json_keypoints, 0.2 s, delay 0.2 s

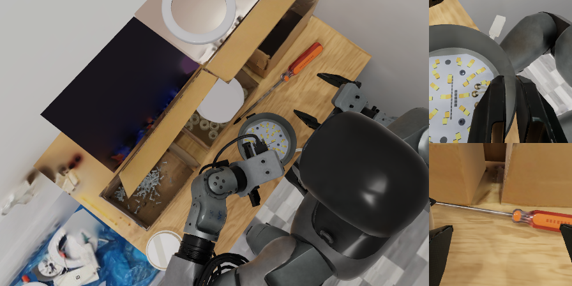R 161 -142 65, 93 16 -34, 16 -99 -2, 82. L 112 6 57, -38 -72 -58, -89 46 1, 7. Camera 133 164 1010, 11 -11 -99, -73 -69 0
{"right": {"points": [50.0, -161.5, 105.2, 153.0, -92.1, 65.5, 169.6, -192.6, 63.6]}, "left": {"points": [157.8, 92.2, 126.3, 99.9, 12.3, 56.7, 124.2, -0.4, 56.5]}}

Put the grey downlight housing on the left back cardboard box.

{"right": {"points": [49.9, -161.6, 105.2, 152.9, -92.3, 65.4, 169.5, -192.7, 63.5]}, "left": {"points": [161.1, 90.9, 131.4, 107.3, 9.2, 61.2, 124.9, -0.3, 61.6]}}
